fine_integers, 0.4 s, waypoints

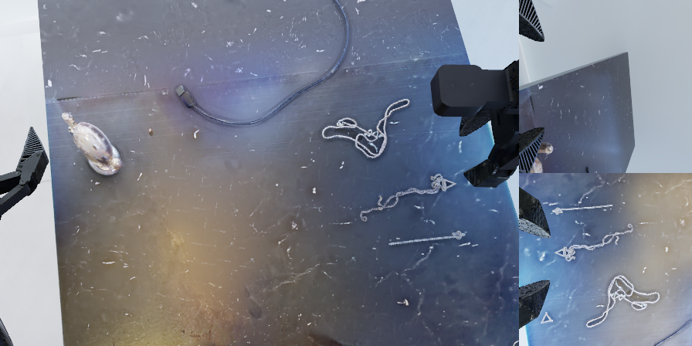R 432 -284 103, 2 14 -99, 99 -16 -1, 53. L 588 328 117, 92 -27 -29, -29 -96 0, 95. Camera 206 40 899, 30 -5 -95, -17 -99 0
43199,-28395,10321,-23190,-19723,-1540,5322,58828,32785,11695,23660,-3444,17579,9460

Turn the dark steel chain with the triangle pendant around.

44460,-31238,12834,-23205,-19499,-2053,7003,58828,32785,11695,23660,-3444,17579,9460
